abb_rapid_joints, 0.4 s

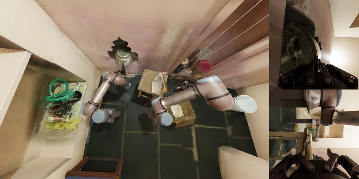R joints 23 -46 100 -53 -65 -89, 341 -474 212, 4 100 0, 1 0 100, 88. L joints 69 8 67 -135 83 -79, 751 188 66, 51 -8 86, -85 14 51, 21. Camera 71 -22 1146, 25 2 -97, 4 -100 -1
T_ROB_R: MoveAbsJ [23.4,-46.1,99.8,-53.3,-64.7,-89.2], vmax, fine, tool0;
T_ROB_R: g_MoveTo 87.6;
T_ROB_L: MoveAbsJ [68.5,7.9,66.9,-134.7,83.2,-78.8], vmax, fine, tool0;
T_ROB_L: g_MoveTo 21.2;

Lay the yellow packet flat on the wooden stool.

T_ROB_L: MoveAbsJ [68.8,7.6,67.2,-131.6,83.0,-79.3], vmax, fine, tool0;
T_ROB_L: g_MoveTo 0.0;
